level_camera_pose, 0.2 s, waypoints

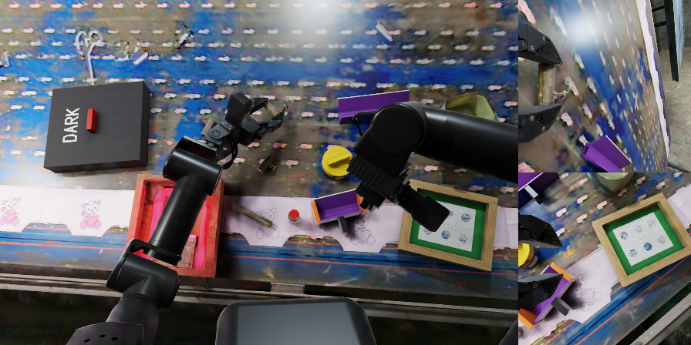R 206 856 199, 21 97 8, -63 20 -75, 38. L -37 970 483, 58 50 64, 74 0 -67, 57. Camera 1015, -8 95 29, 100 8 0
R552714300521597508437520425038 L491742371558550564574500433057

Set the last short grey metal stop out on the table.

R552714300521597508438520424040 L491742371559550564574500432016
